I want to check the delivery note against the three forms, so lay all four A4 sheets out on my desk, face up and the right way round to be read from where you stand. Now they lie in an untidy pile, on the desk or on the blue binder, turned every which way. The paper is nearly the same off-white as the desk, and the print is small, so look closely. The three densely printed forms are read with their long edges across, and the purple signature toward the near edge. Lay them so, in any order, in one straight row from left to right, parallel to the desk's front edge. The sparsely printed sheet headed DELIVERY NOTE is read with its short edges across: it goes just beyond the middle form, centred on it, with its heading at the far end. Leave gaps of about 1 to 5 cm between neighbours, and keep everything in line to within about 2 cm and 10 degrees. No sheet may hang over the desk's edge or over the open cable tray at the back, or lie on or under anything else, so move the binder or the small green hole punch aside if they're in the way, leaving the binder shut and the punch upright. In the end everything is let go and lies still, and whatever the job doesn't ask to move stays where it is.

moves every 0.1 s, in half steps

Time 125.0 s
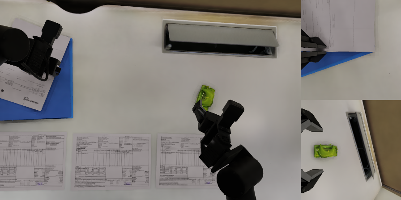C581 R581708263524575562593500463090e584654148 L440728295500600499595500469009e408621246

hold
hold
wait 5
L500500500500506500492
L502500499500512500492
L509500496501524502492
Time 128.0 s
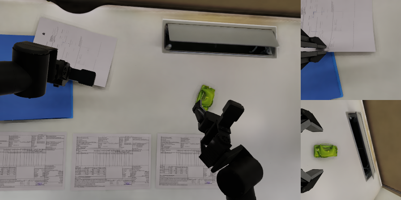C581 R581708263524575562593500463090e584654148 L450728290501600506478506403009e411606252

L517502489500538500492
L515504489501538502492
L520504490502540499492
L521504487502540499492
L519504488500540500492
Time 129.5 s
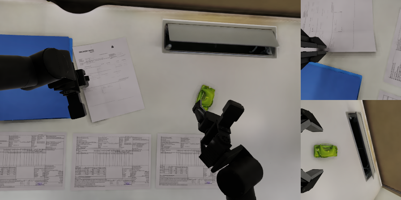C581 R581708263524575562593500463090e584654148 L466731284512599504403513478009e424603256

L511516491499522498492e506522498
L508516488498516501492e498524496
L509516490499516498492
L511516489499516498492
L511516491497514499492
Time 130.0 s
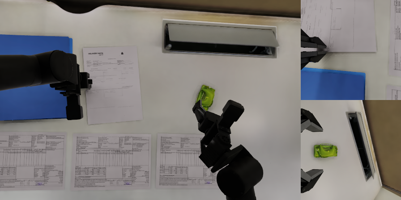C581 R581708263524575562593500463090e584654148 L468734283514599502401514493009e425607256

L507514491497512499492
L505512491500512500492e496522495
L507514491500512500492e493524494
L507510491497506499492
L503506492497502499534
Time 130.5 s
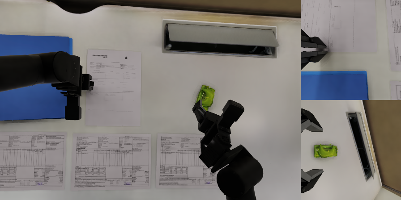C581 R581708263524575562593500463090e584654148 L469736282514599500401514502012e426610256

L505504496499500498534
L504504494500500500526
L502502495500502500508
L502502495
L503502497
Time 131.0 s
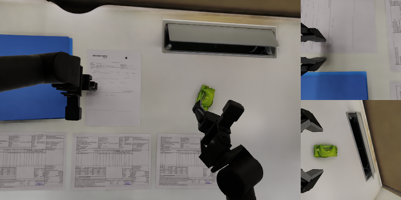C581 R581708263524575562593500463090e584654148 L469737281514599500401514502041e426610256

hold
hold
hold
hold
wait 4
L500490500500500500540
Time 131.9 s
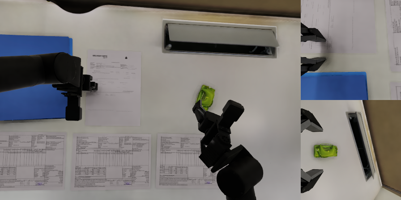C581 R581708263524575562593500463090e584654148 L470737281514599500401514502048e426610256

L500482500500500500540
L496460506500498500540
L495442509501498502533
L491430510502498506522e465454499
L489426511501498508510e464452497
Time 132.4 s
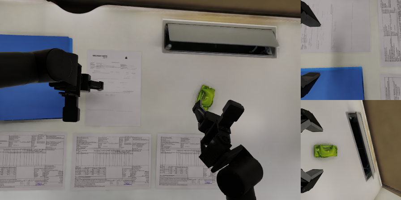C581 R581708263524575562593500463090e584654148 L468726280510600499401510502105e422602256

L487428510501498508500
L485428511503500512500
L485430511502500510500
L489432509503500507500
L492450507
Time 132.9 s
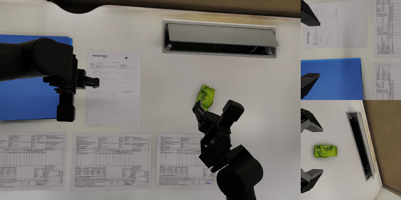C581 R581708263524575562593500463090e584654148 L465710280501600500400501503106e417590255

L497466508501498502500
L496482506
L500490506
L500494504
L500496504
L500496504
L500496504
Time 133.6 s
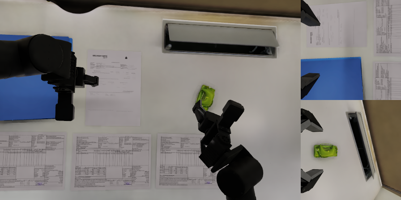C581 R581708263524575562593500463090e584654148 L464707281500600500400500502106e417588255

L501496502
L501498502
hold
hold
hold
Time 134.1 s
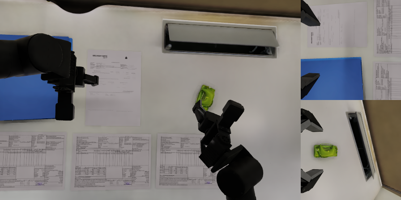C581 R581708263524575562593500463090e584654148 L464707281500600500400500502106e417588255

hold
hold
hold
hold
hold
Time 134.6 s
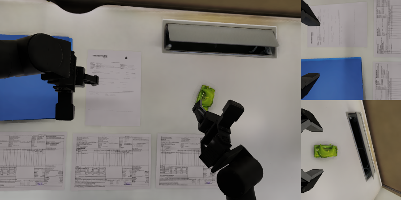C581 R581708263524575562593500463090e584654148 L464707281500600500400500502106e417588255

hold
hold
hold
hold
hold
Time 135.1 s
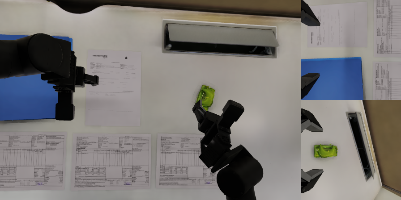C581 R581708263524575562593500463090e584654148 L464707281500600500400500502106e417588255

done
